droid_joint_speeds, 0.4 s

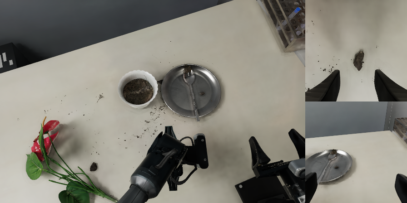R joints -2 0 0 1 21 4, 177 -323 176, 96 -15 -25, -17 -98 -7, 100. L joints -49 123 -93 -5 57 55, 237 -88 49, 3 -12 -99, -94 32 -7, 43. Camera 155 4 749, 36 -14 -92, -37 -93 0

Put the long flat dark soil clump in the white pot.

[0.10, 0.73, -0.36, 0.06, -0.07, 0.01, 0.19, -0.03, 0.20, -0.17, 0.02, 0.10, -0.05, 0.57]
